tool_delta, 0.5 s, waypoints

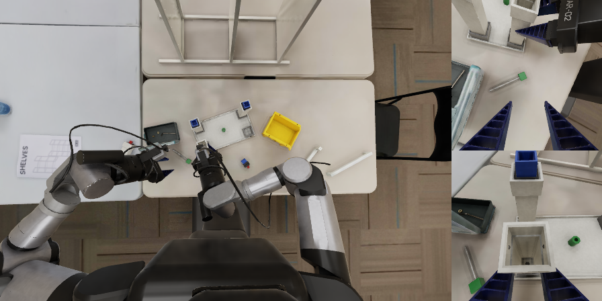R -67 751 35, -27 63 73, 94 0 35, 34. L -201 694 -43, 51 86 4, 49 -25 -83, 50. Camera 849, 4 100 2, 100 -4 0

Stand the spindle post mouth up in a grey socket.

R500500500500500500521 L500500500500500500502
